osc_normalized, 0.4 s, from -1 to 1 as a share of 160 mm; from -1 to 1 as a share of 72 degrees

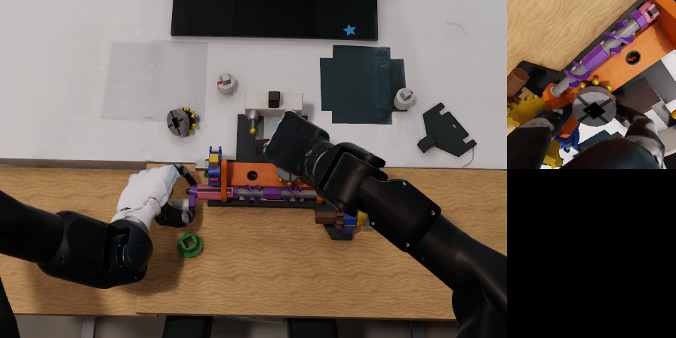R 506 -33 91, 9 -12 -99, 62 79 -4, 43, tips 11 88 164, 11 151 178, -5 100 117, -19 108 113, -38 117 111. L 452 122 53, 8 -57 -82, 99 10 2, 37, tips 10 99 159, 11 160 162, 26 112 111, 34 109 111, 57 108 108. Camera 119 -9 1117, 35 3 -94, 10 -100 0

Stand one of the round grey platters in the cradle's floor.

[0.004, 0.002, 0.015, -0.002, -0.001, 0.002, 0.20, 0.000, 0.000, 0.000, 0.000, 0.000, 0.000, 0.000, 0.000, 0.000, 0.000, 0.000, 0.000, 0.000, 0.000, 0.000, 0.000, 0.000, 0.000, 0.000, 0.000, 0.000, 0.35, 0.000, 0.000, 0.000, 0.000, 0.000, 0.000, 0.000, 0.000, 0.000, 0.000, 0.000, 0.000, 0.000, 0.000, 0.000]
